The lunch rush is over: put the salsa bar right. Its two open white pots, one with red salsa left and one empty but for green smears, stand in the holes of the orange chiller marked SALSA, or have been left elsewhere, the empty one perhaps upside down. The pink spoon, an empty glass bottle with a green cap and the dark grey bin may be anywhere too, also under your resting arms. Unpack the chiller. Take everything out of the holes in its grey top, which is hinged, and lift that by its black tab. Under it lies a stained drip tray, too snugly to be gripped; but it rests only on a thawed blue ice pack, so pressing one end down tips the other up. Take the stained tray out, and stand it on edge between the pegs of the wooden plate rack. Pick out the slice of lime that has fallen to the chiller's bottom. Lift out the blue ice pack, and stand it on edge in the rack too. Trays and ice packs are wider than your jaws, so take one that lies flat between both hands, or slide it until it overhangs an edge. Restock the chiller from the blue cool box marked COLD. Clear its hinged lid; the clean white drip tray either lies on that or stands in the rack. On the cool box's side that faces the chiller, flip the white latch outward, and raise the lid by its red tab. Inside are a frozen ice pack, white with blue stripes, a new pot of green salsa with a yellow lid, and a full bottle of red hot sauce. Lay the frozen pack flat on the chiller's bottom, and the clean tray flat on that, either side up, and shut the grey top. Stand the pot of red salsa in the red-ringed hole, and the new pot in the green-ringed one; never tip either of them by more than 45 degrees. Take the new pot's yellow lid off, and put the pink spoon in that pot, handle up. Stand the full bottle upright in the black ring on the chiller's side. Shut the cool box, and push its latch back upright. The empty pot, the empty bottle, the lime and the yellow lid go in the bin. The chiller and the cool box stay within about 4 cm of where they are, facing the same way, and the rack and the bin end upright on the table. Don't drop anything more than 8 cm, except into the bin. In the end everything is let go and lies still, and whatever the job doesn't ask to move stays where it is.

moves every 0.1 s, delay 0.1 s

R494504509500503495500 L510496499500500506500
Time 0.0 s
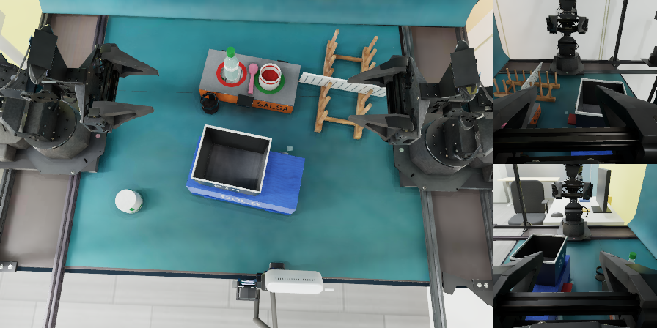C574 R545635321400503502502500600065 L458637324600499499499499400065

R488508517500506489500 L520492498501501511500
R481517529499510479500 L531495496502502524500
R477525535498511471500 L538502494502503534500
R476531538496511465500 L540508493503504540500
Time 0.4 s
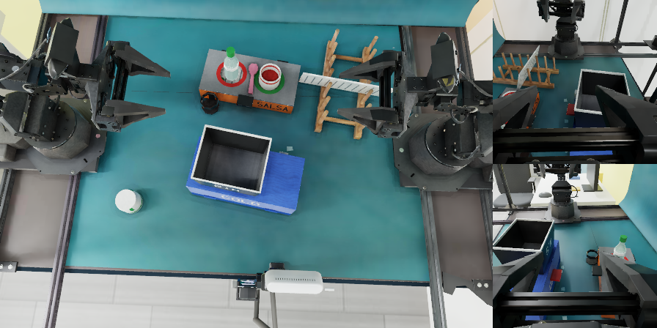C574 R541643330404527512512500599065 L466638322596527497497500400065

R476533538494511463500 L539510493503504542500
R476531536491510464500 L539508494503505542475
R476531536491510464500 L538507494502505541475
R476531537490509464500 L537506494502505540485
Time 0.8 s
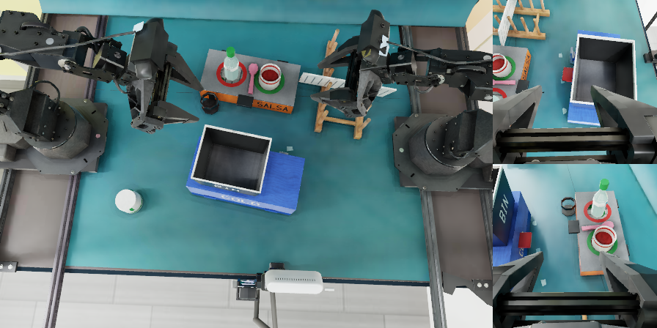C574 R535656341426565518524501597065 L477642320573568495492502400048

R477531538490509464500 L536506495502506540500
R480531537489508465500 L530507495502507540500
R483531534489508466500 L524506494502507539500
R489527526491506472500 L513506495501506531500
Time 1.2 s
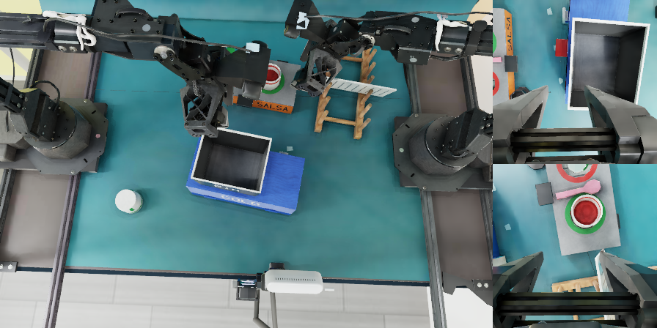C574 R529672356471595509537503593065 L490646318521598495483499401039

R493522520493504478500 L505504495500505524500
R493513511497502490500 L503501495500504511500
R492506506 L502502496500503502500
R493498503 L502495497500502496500
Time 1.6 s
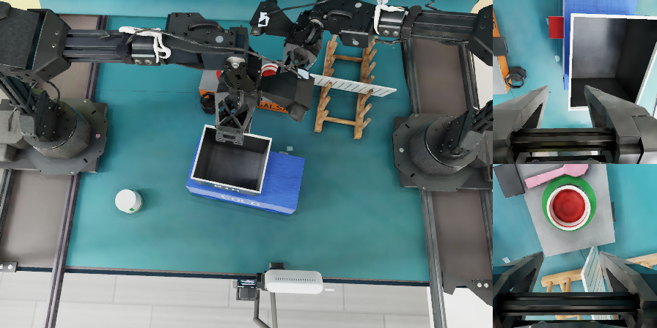C574 R528682360491600502541502591065 L493651317498600496481496402039

R494492502501500503500 L501492497500501496500
R495489501501500503500 L499491497
R495488501501500504500 L498490496
R495488501501500504500 L498490497
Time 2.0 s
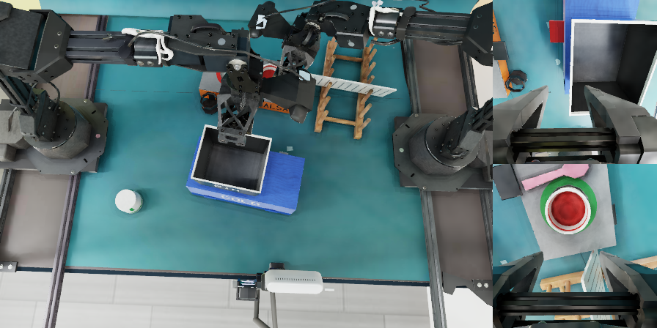C574 R528683360491600502541502591065 L493652317500600496481496402039

R495488502502500503500 L498491496
R496489501501500503500 L498490498
R497490500 L498490498
R499492500 L498492499
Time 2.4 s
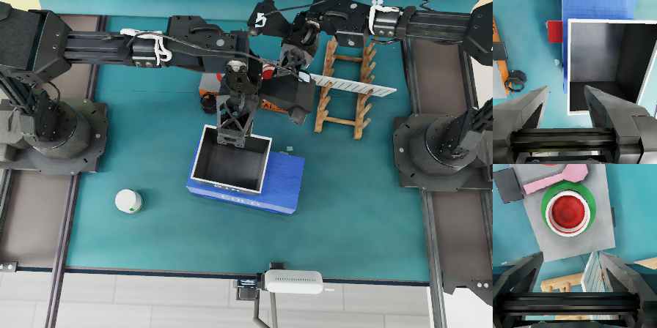C574 R527681361489599503541502591065 L493650316501600496480496402039

R499494500 L499496500
R500497500
hold
hold
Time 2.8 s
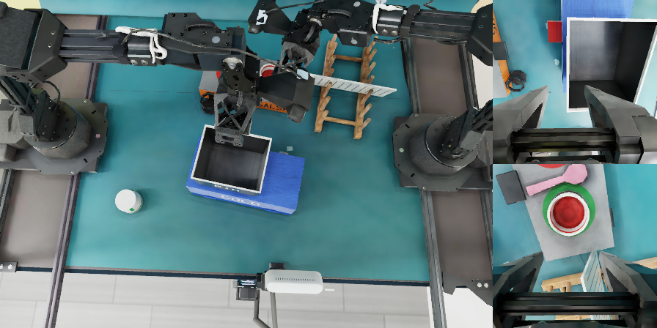C574 R527680361488599503541502591065 L493649316502600496480496402039

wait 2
R491501503 L499510500500501501500
R481501505 L498518500500501502500
R480505504 L499524498
R485508502 L501526498
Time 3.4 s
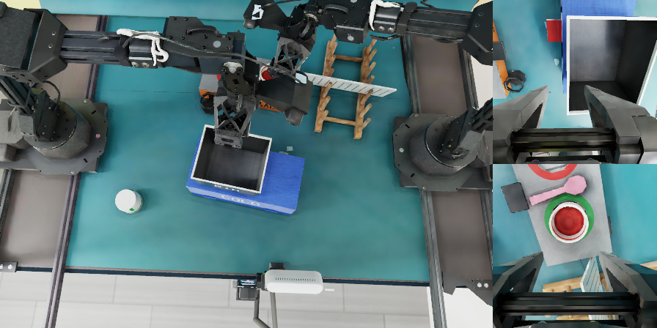C574 R522678363487599504541502591065 L492654316500600496479496402039

R491508500 L502526498
R496507498 L503526499
R499509497 L503523499500501500500
R500511497499500497500 L503520499
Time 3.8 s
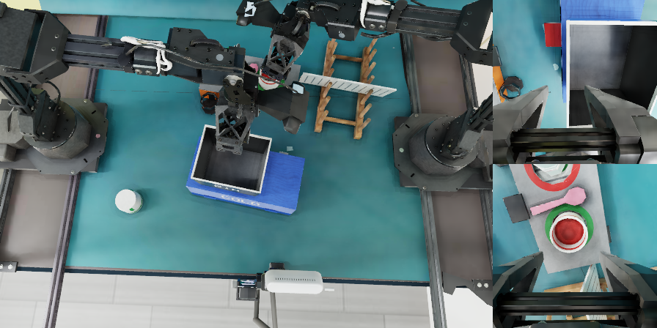C574 R520678364487599504541502591065 L492660316501600496479496402039

R499519497499500497500 L503514499
R497525498 L502512499
R496531498 L501509500
R497534498 L501508499
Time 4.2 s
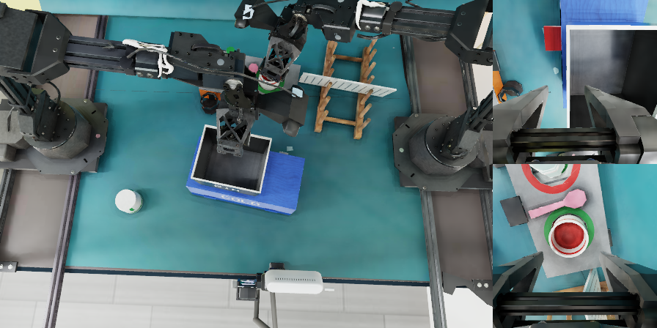C574 R519682365487599504541502591065 L493662316502600496479496402039

R499535497 L501508499500501501460
R499533497 L501508500500500501460
R500529497500500498500 L501506500500500501475
R501525496 L500504499500500501495
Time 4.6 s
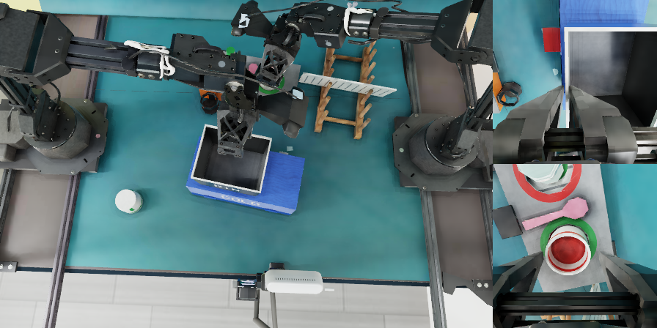C574 R517689365486599504542502591065 L493663315502600496478496403002

R502519495 L502502501
R503515494499499497500 L503501501500500499500
R504513494499499497500 L501494502
R504512494499499497500 L499487503500500500498
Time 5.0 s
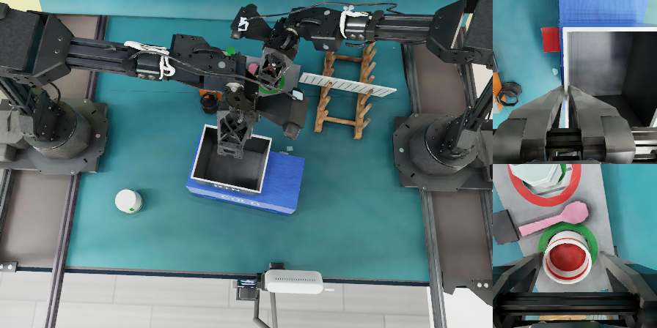C574 R517691366486599505542502591065 L493663315502600496478496403002

R504512494499499497500 L490483507500499501498
R504512494499499497500 L484480510500498500498
R503509496 L472480518500496498498
R502506497 L461482526500495497498
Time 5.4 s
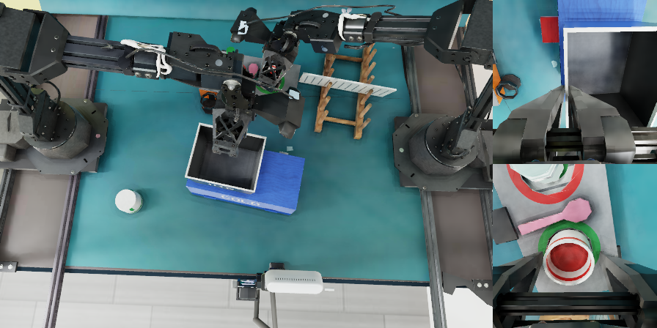C574 R517693364488599504541502591065 L487661317498600496479496402002

R500501499500500500473 L453482532500494497498
R498497500500500501473 L451482533500493496498
R498487500500500501485 L448484532500493497498
R500478500500500501485 L447487530500494498498
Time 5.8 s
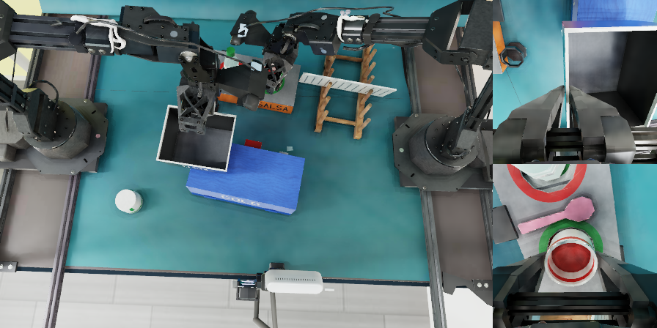C574 R517694364488599503541502591054 L473658326499600496484496401002

R505465493501497501485 L447496530499494499498
R509454487501495502490 L446504529499494500498
R523452469501490502490 L452519526499494500498
R537456454500485501490 L458530521499494500498
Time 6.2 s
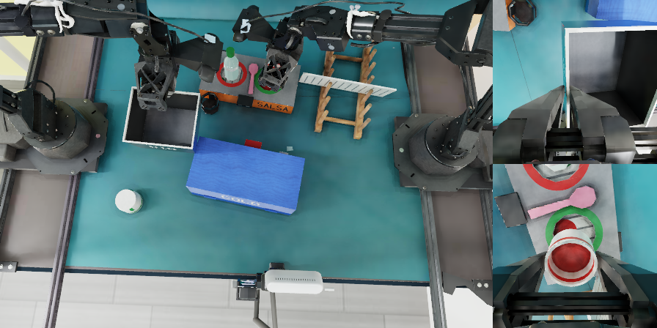C574 R522684359489599503536501593054 L452659338499600496490496401002

R547468442500482501490 L470540516499494500498
R552479438500482501490 L478545513499495499498
R554494437500482500490 L488541508500496498498
R554503437500482500490 L494537505500497499498
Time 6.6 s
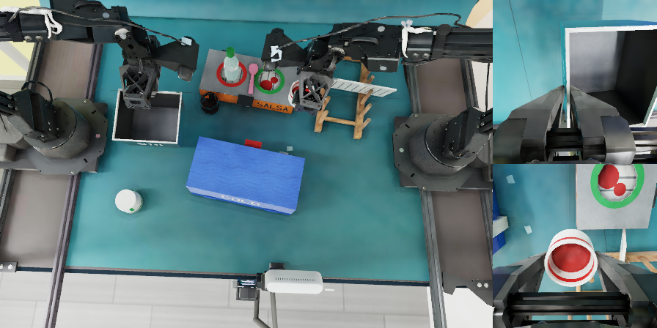C574 R538676338489599500515501599054 L443674342500600496494496400002

R554516441500482500490 L499533503
R553525444500482499490 L500533502499498499498
R545535453500485499490 L501528503
R537540460500487500490 L501523502
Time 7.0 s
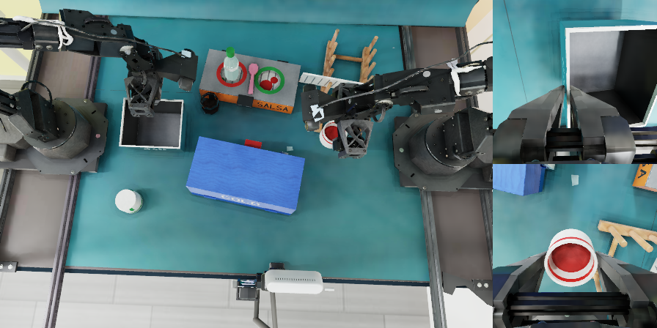C574 R555684316490600498492502600054 L444684343502600497495497400002

R523539475500491501490 L500518502
R513536485500494501490 L500515502500499500498
R505530494 L499510500
R501526498 L498507500
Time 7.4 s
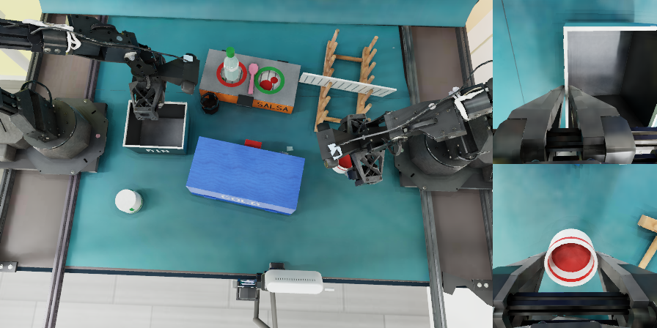C574 R560695309489599497484501599054 L444688343503600497496497400002

R500520500500500500490 L498505500
R500516501 L498504500
R501510501 L498504500
R501506501 L498504500
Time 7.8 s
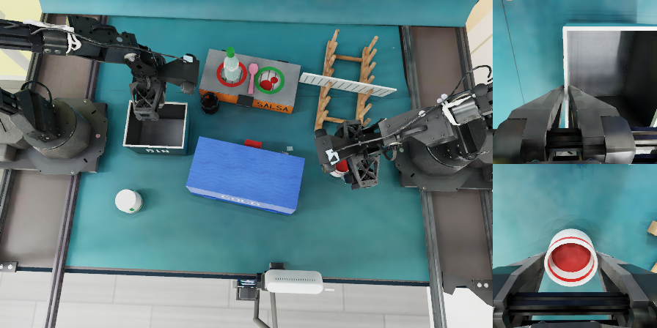C574 R560700309487599496483501599054 L444688343504600497496497400002

R502504501 L499504500
R502504501 L498503500
R502504501 L498504499
R502504501 L498503500
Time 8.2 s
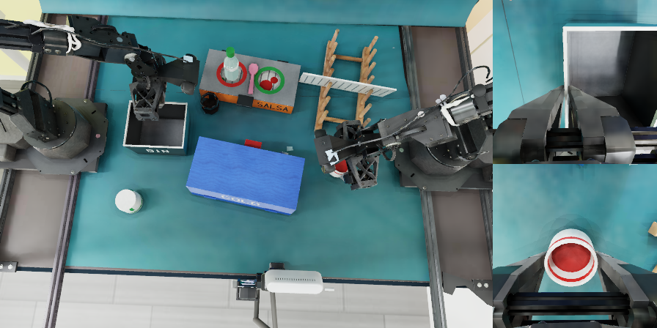C574 R560701309487599496483501599054 L444688343504600497496497400002

R501502501 L498503500
L498503500
L499503500
L498503500
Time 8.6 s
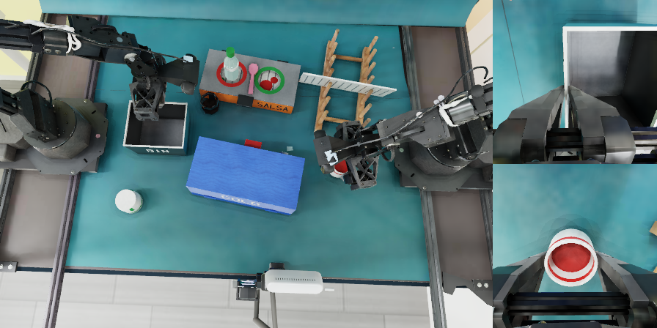C574 R560702309488599497483501599054 L444688343504600497496497400002

L498503500
L498503500
R498497500499500501514 L499502500499499502528
R496495499499500503512 L499500500499499502528
R497483500499500503509 L501497501500499500519
R497470500499500504500 L505494502
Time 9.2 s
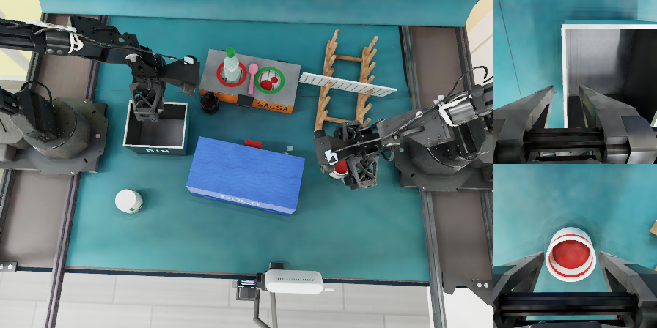C574 R560701309488599496483502599064 L444689343501600496496496400029

R500456507501503503500 L507483503501499497500
R503448513502506502500 L509471505501499497500
R507448535507511501500 L517460511502496496500
R509452554511516500500 L523455516502494496500
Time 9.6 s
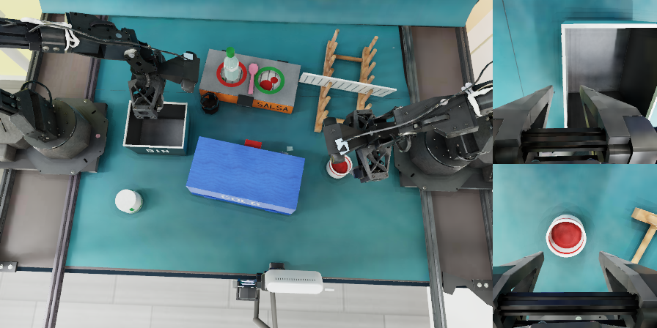C574 R563686314488599500488498599064 L445683343502600496496496400029

R510460569514518501472 L539452528504488492500
R511466574515518501472 L551453537505483490500
R510472570514515501484 L557455541506480489526
R509476563513512500500 L558456542506480489526
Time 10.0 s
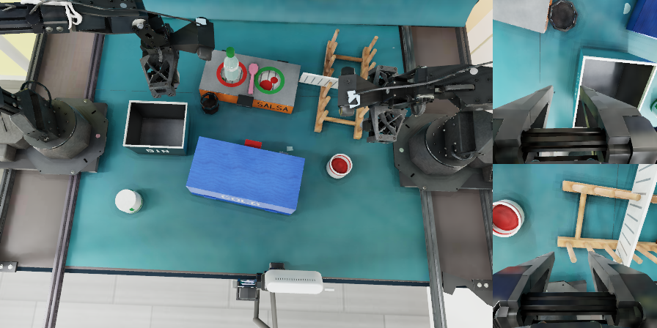C574 R569676334491598517507484598038 L458670350510600500510499401034

R506484547510508500500 L551461539506482490515
R503491534507506501500 L545465536505483492500
R497499520504502502500 L533477527504487494500
R492505513503500502500 L523486521503491496500
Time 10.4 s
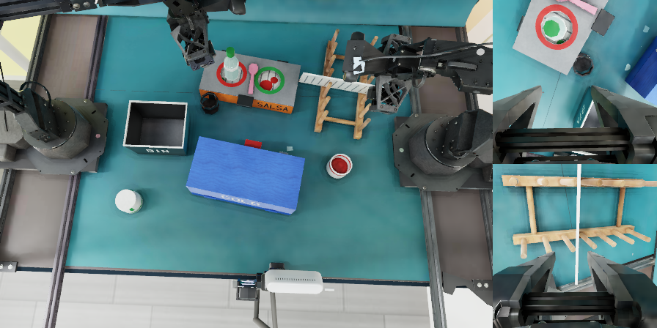C574 R573672350495596528517473595037 L475660360518598508531502405054

R494505507 L515496514502495496500
R497503503 L511501511502497496500
R499502501 L507499508502498496500
L504496506502498497500
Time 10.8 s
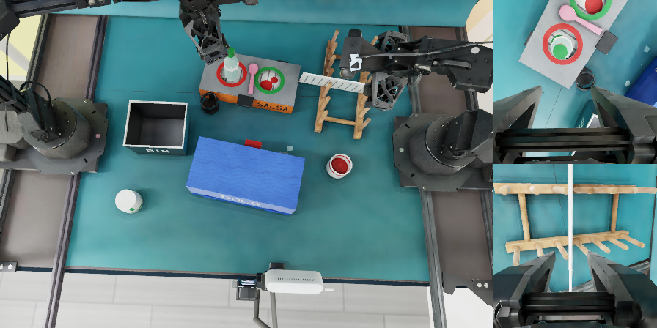C574 R571673352493595530517472594037 L480660363520597510535502406054

L501495505
L500496505
L500495504
L500495504
L500496504
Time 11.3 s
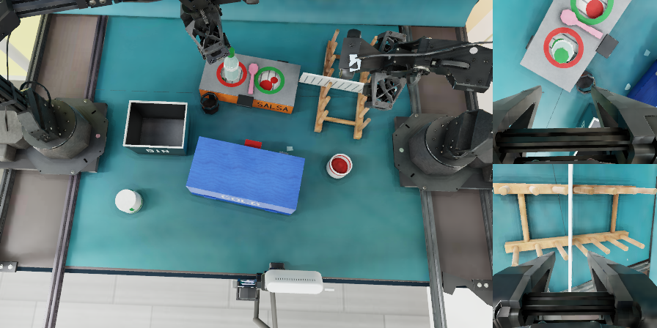C574 R571673352494595530517471594037 L481660363521597511536503407054

L500496503
L501496502
L501496501
L501496500
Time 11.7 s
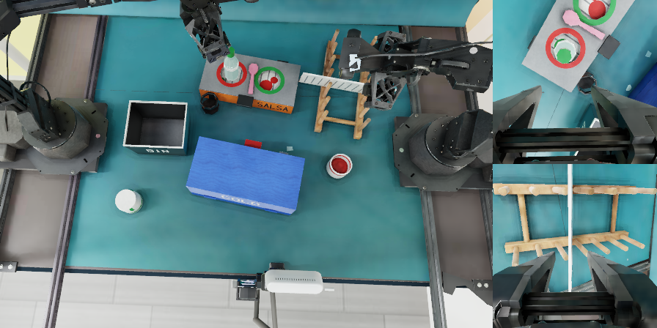C574 R571673352494595530517471594037 L481660364521597511537503407054

L501496500
L501496501
L501497500
hold
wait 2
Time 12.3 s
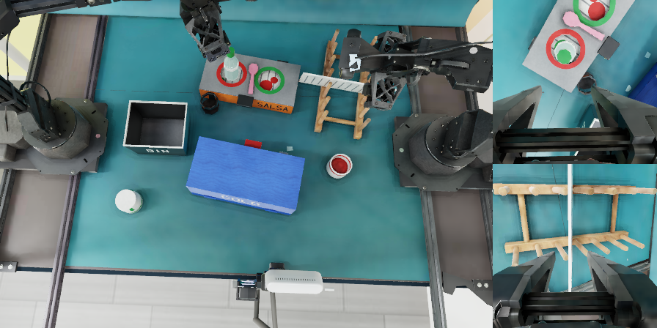C574 R571673352494595530517471594037 L481660364521597512537503407054

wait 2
R490500500 L504509503
R479499501 L509518507499500501500
R475498501 L512527509
R476496501501500502500 L513530510
R484496501 L511529507
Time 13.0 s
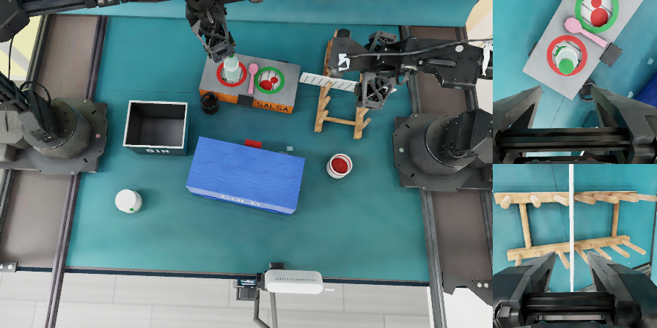C574 R566675353495595529518472594037 L485665366521597512538503407054

R489495501 L509528505500500501500
R494497500 L506524503
R496499501500499500500 L504522501
R496506503 L501518500
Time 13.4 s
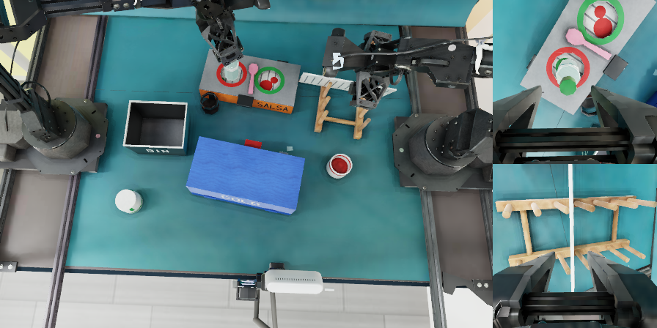C574 R564675353495595529519472594037 L488670368523597512538503407054

R495512505 L498514499
R495517507 L497511499
R496521508 L497511498
R497521508 L497511498
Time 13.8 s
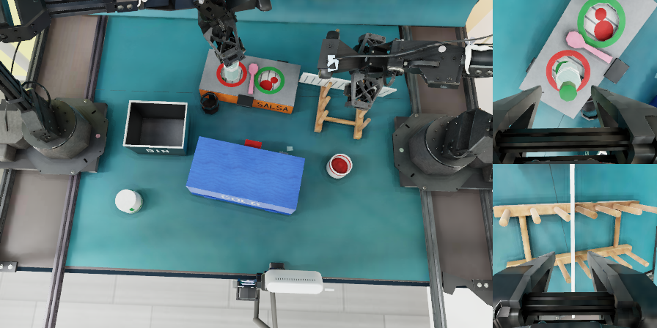C574 R562680355495595529518472594037 L489671368523597513538503407054

R497520508 L497510498
R497516507501499501500 L497509498499500501460
R497512505 L498505499500500501460
R498507503 L499503499500500500466
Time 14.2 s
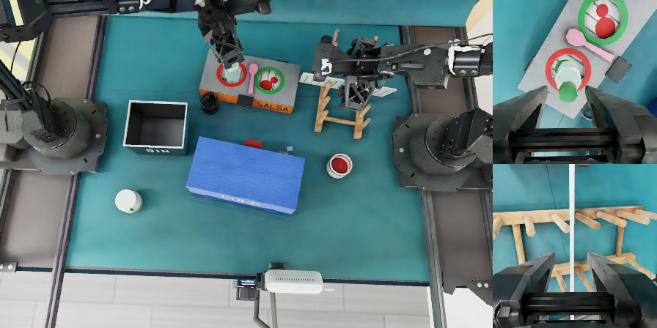C574 R561686357494595530517472594037 L488674368522597512538503407022

R500503501 L499501499500500500485
L500499500500500500489
L501497500500500499489
R501500501500501501463 L502488501500500499489
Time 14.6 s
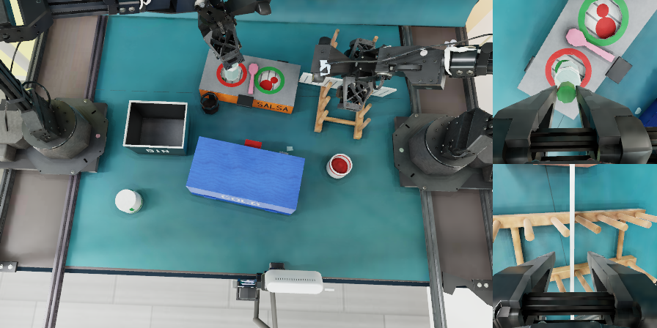C574 R561687357494595530517471594037 L488674368522597512538503407019

R500500501500501501463 L502480501
R500500501500500501478 L503469500
R501500500 L504461501501500497490
R499498500 L503456498502501497490
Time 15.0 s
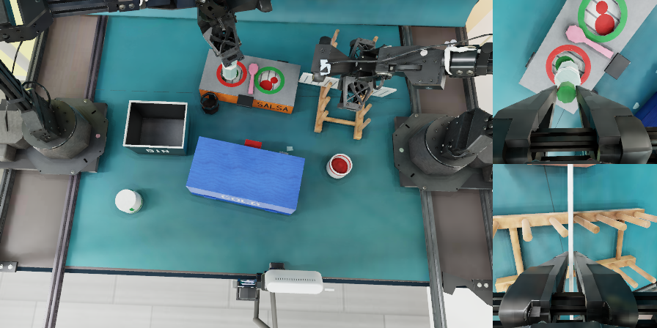C574 R561687358494595530518471594004 L487669368519598511538503407019

R497495500501499502500 L502454493501502498490
R497485499 L490459478499505505490
R497475498501501503497 L478465463498509512490
R499463502498502503497 L466474447496512518490
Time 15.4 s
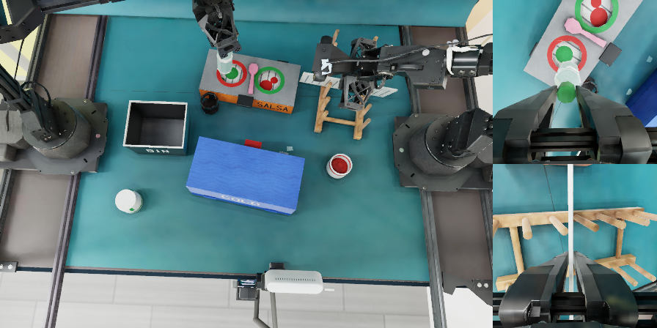C574 R562685357494595530519471594004 L483659363511599508534504406019

R500456505495503504497 L458481438495514522490
R505453509488502504497 L452490436495514525490
R510452512482501504497 L448500436494513527490
R512457514480500504497 L449508440494512526490
